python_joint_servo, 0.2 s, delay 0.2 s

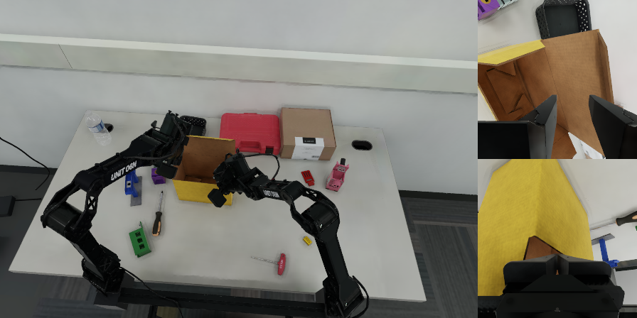R joints 43 128 75 7 -12 -12, 372 61 188, 36 62 -70, -86 51 0, 0. L joints -24 98 71 -27 -11 -93, 417 189 324, 61 -6 -79, 75 -27 60, 26. Camera -138 -41 1136, 55 3 -84, 9 -100 2
right.servo_j([0.755, 2.228, 1.310, 0.118, -0.207, -0.204])
right.gripper.move(0.000)
left.servo_j([-0.412, 1.714, 1.233, -0.473, -0.199, -1.620])
left.gripper.move(0.026)

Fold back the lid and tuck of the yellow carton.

right.servo_j([0.752, 2.235, 1.312, 0.108, -0.210, -0.206])
left.servo_j([-0.445, 1.793, 1.350, -0.487, -0.254, -1.795])
